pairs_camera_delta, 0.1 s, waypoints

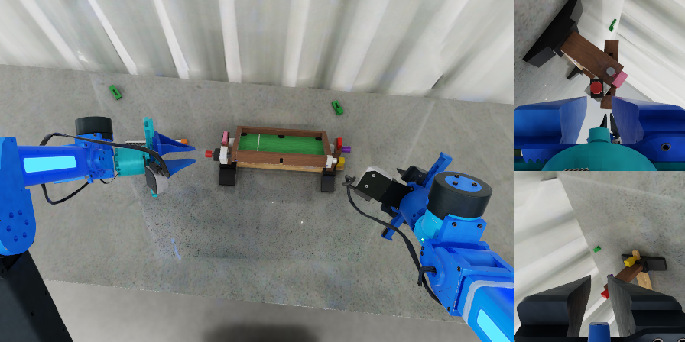R 261 12 606, 3 -46 89, -40 81 44, 19. L -142 -34 692, 94 -12 33, 7 -86 -51, 27. Camera 750, 0 -38 -92

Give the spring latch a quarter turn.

R: position x=+0 y=+0 z=+0 rotation rx=-0.3 ry=-0.1 rz=-0.2 grip=-1 | L: position x=+19 y=-1 z=+8 rotation rx=-1.1 ry=+7.2 rz=+3.4 grip=-1
